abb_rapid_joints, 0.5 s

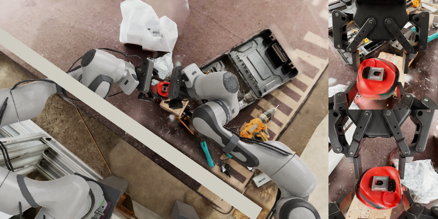R joints 132 -78 -99 -112 -55 128 -51, 545 84 135, -10 57 -82, 98 18 0, 88. L joints -99 -63 102 -134 34 148 62, 543 120 145, 13 -68 -72, -98 -18 -1, 68. Camera 292 2 1257, 16 6 -99, 36 -93 0
T_ROB_R: MoveAbsJ [132.1,-77.8,-98.9,-112.1,-54.9,128.1,-50.6], vmax, fine, tool0;
T_ROB_R: g_MoveTo 87.7;
T_ROB_L: MoveAbsJ [-99.4,-63.2,101.7,-133.8,34.4,147.6,62.4], vmax, fine, tool0;
T_ROB_L: g_MoveTo 68.5;

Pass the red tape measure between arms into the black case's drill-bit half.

T_ROB_R: MoveAbsJ [132.3,-77.5,-99.0,-112.4,-56.2,129.3,-49.8], vmax, fine, tool0;
T_ROB_R: g_MoveTo 34.8;
T_ROB_L: MoveAbsJ [-99.4,-63.2,101.7,-133.7,34.4,147.5,62.4], vmax, fine, tool0;
T_ROB_L: g_MoveTo 28.5;
